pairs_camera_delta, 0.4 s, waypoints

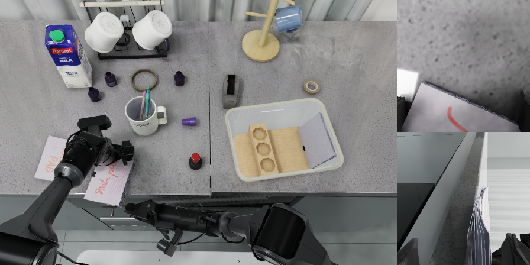R -170 212 838, -97 -8 22, -16 -47 -87, 56. L -248 65 894, -5 14 99, 98 -17 8, 76. Camera 849, 1 -44 -90

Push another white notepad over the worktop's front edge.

R: position x=+2 y=-11 z=-22 rotation rx=+1.7 ry=-2.5 rz=+1.7 grip=+1 | L: position x=+24 y=+32 z=-7 rotation rx=-1.2 ry=+5.1 rz=+12.1 grip=+1
